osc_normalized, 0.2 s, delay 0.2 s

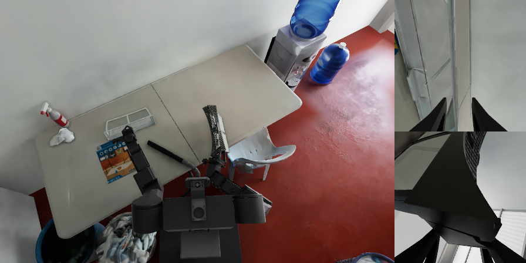R 390 -159 130, 91 -41 7, 17 52 83, 44. L 584 433 104, 86 32 -40, 38 13 92, 28. Camera -113 2 1361, 46 -1 -89, -5 -100 -1

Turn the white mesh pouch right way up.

[-0.002, -0.004, 0.001, 0.000, 0.000, 0.000, 1.00, -0.001, 0.003, 0.000, 0.000, 0.000, 0.000, 0.40]
